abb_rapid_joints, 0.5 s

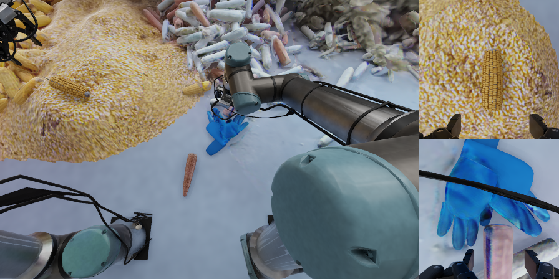R joints 99 -74 111 -133 -94 37, 534 -109 83, 11 -6 -99, 48 88 0, 68. L joints 102 -74 72 -90 -87 -58, 575 579 321, 2 7 -100, -94 34 1, 88. Camera 93 0 753, 38 -2 -93, -1 -100 1
T_ROB_R: MoveAbsJ [98.9,-73.7,110.7,-132.8,-94.4,37.0], vmax, fine, tool0;
T_ROB_R: g_MoveTo 68.4;
T_ROB_L: MoveAbsJ [101.9,-73.9,72.4,-90.5,-86.6,-57.9], vmax, fine, tool0;
T_ROB_L: g_MoveTo 87.6;

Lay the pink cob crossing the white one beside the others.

T_ROB_R: MoveAbsJ [99.0,-70.0,113.0,-138.7,-94.5,37.5], vmax, fine, tool0;
T_ROB_R: g_MoveTo 67.9;
T_ROB_L: g_MoveTo 87.2;
